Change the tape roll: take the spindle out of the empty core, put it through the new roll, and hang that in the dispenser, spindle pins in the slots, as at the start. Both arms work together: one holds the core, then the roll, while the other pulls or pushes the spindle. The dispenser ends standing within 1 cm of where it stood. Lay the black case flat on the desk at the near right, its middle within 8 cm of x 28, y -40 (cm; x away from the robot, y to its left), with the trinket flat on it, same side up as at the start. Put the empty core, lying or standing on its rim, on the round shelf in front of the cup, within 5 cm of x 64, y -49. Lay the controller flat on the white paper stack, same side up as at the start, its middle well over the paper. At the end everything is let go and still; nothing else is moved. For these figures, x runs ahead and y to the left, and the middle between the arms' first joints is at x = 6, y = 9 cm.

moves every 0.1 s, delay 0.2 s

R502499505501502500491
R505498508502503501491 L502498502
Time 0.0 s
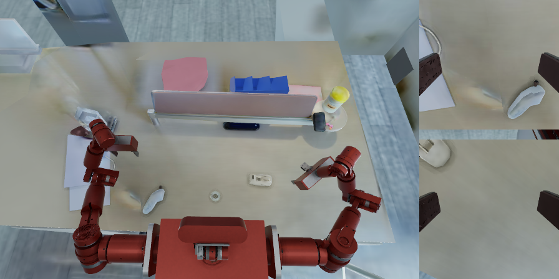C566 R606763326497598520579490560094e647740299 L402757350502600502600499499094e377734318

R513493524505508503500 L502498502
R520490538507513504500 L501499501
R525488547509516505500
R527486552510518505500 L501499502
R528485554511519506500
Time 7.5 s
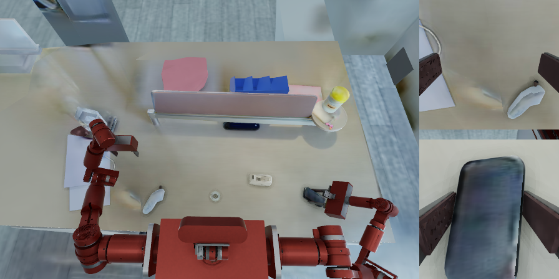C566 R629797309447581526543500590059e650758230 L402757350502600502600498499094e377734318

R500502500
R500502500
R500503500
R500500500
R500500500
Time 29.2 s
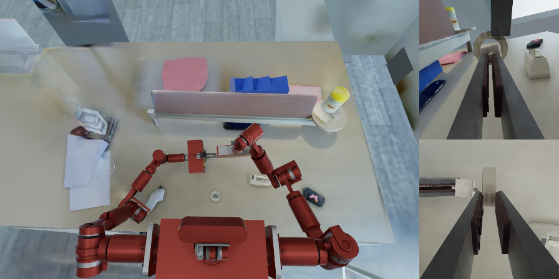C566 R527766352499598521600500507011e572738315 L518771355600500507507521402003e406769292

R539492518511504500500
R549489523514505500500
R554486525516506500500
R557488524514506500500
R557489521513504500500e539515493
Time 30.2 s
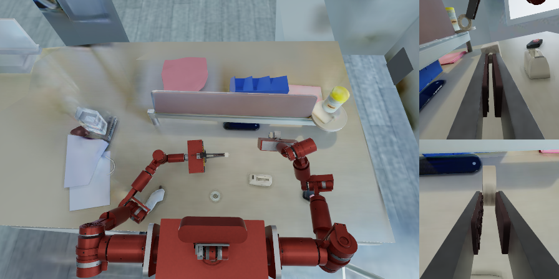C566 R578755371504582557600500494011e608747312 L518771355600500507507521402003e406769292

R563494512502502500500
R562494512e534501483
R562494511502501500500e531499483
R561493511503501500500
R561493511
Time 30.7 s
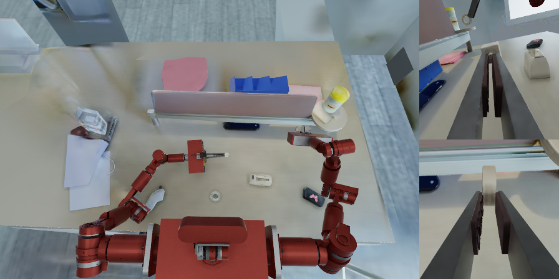C566 R611752377505580560600500492011e630747305 L518771355600500507507521402003e406769292

R558495512502502500500
R556496512502502500500
R542502512
R529507514501501501500
R517512514
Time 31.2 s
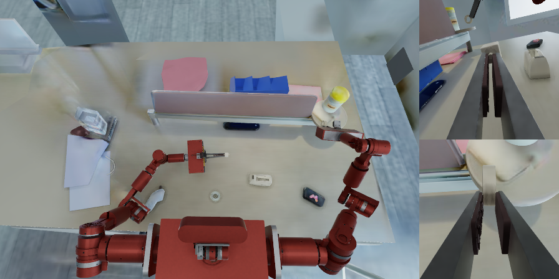C566 R642750383506577563600500490011e644745297 L518771355600500507507521402003e406769292

R510515512500500499500
R505510507
R503504503
R501501502
hold
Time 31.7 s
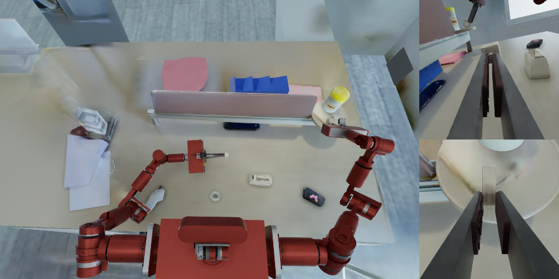C566 R649754389507577564599500490011e646745295 L518771355600500507507521402003e406769292

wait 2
R500501500
R500502500
R500503500
R500503500
R500500500
hold
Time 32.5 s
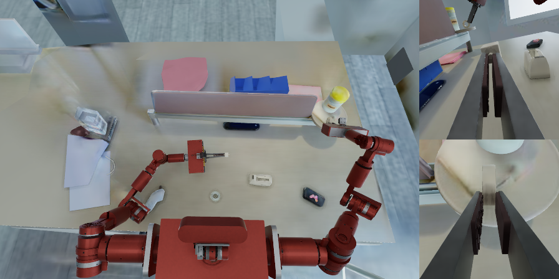C566 R650754390507576565599500490011e646745295 L518771355600500507507521402003e406769292

R500500500
R500499500
hold
hold
hold
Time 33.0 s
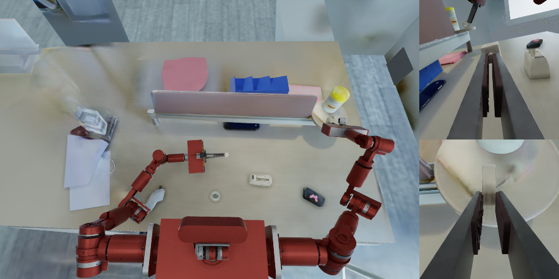C566 R650754390507576564599500490011e646745295 L518771355600500507507521402003e406769292

R500500500500500500520
R500500500500500500520
R500500500500500500507
hold
hold
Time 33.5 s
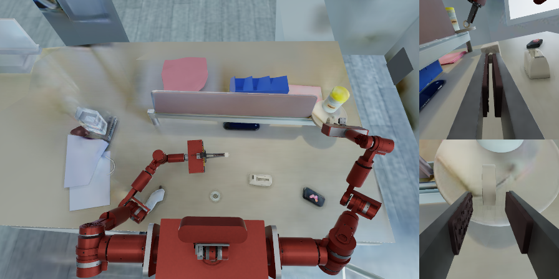C566 R650755390507577564599500490031e646745295 L518771355600500507507521402003e406769292

hold
R500495498
R501491495501500501500
R500485489
R498481484
R481489482500495500540
R465499481499491499540
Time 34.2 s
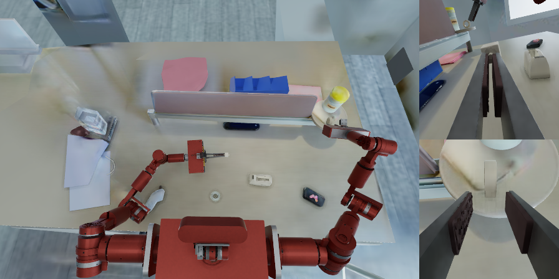C566 R649751386506577563600500490031e646745295 L518771355600500507507521402003e406769292

R451506481499486499527
R441511481499483499508
R439513480498483499500
R439512480498483499500
R439511479499482500500
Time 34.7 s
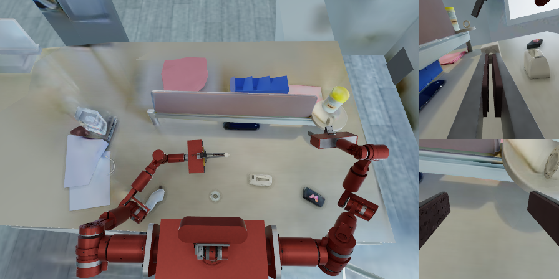C566 R626751376493577563599499513075e643748294 L518771355600500507507521402003e406769292

R440511479499482500500
R440512478499483499500
R441512478499484499500
R442513475499484500500
R444514473499485500500
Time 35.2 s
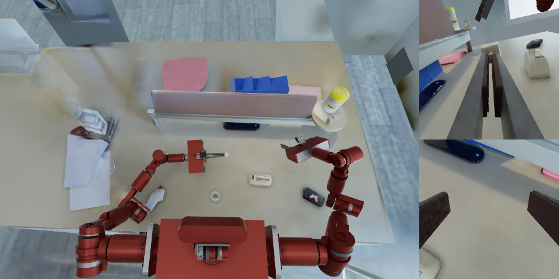C566 R593757365474579556590498544075e633754296 L518771355600500507507521402003e406769292

R446516470499486500500
R447516467499486500500
R449517465499487500500
R451519465500487500500
R451520463499487500500
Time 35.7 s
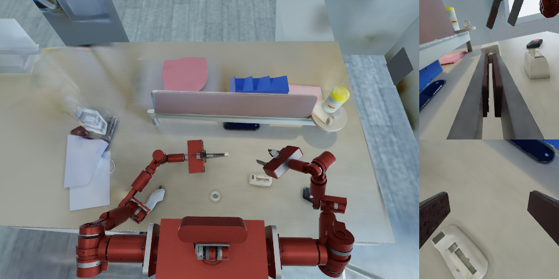C566 R563766349461580545574499567075e621761295 L518771355600500507507521402003e406769292

R452519461499488499500
R452519461500488499500
R452520461499487500500e481510489
R452520461499487500500e481509489
R453520461499488500500
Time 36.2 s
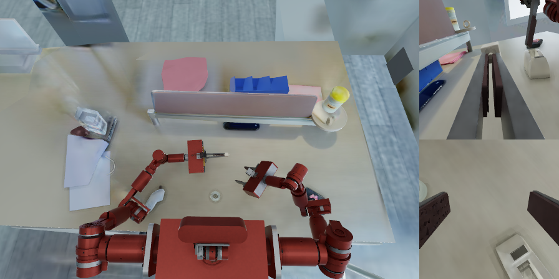C566 R536777329452581534556499583075e608769289 L518771355600500507507521402003e406769292

R457518464499489500500
R461516467499489499500
R475510480499493500500
R487505490
R495502496
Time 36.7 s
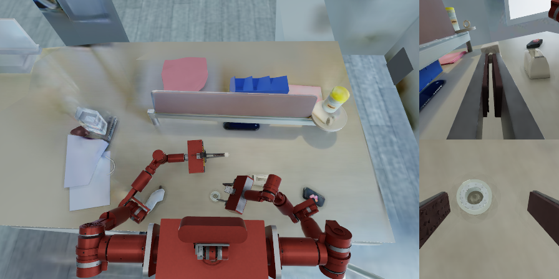C566 R513786310446582521537500593075e598773283 L518771355600500507507521402003e406769292

hold
hold
hold
R499508500500500499495
R497515499500500499495
R494518499
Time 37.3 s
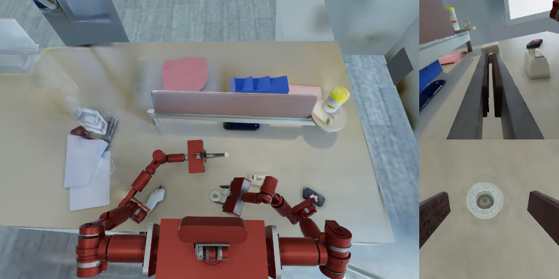C566 R511788309446582521536500593074e596774282 L518771355600500507507521402003e406769292

R492519501
R491515501
R491510501
R494506501
R497503500
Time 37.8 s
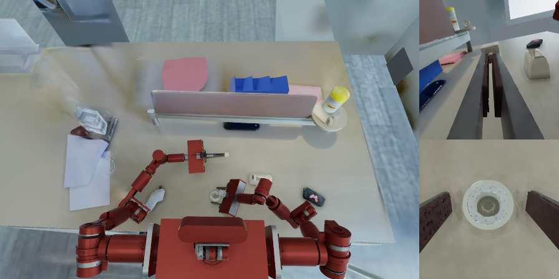C566 R507796309447582521536500593071e597775278 L518771355600500507507521402003e406769292

R499501500500499501494
R500500500500499501494
R500500500500500500488
R500500501500500500488
R500500500500500500488
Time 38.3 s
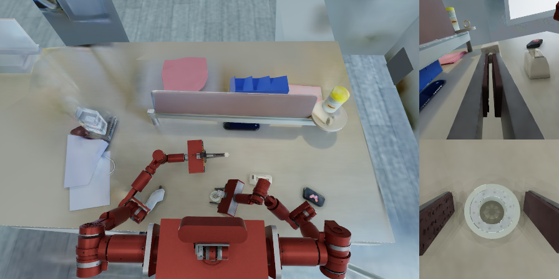C566 R505797309446582520535500594063e597776277 L518771355600500507507521402003e406769292

R500500500500500500488
R500500500501500500488
R500500500500500500488
R500500500500500500488
R500500500500500500494
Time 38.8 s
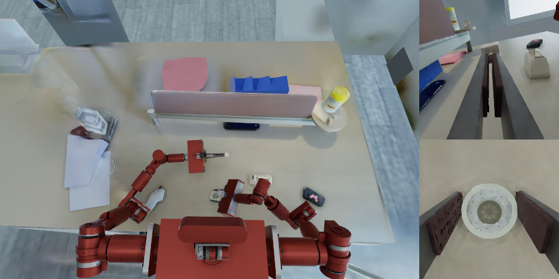C566 R505797309446582520535500594049e597776277 L518771355600500507507521402003e406769292

R500500500500500500494
R500500500500500500494
R500500500500500500504
hold
hold
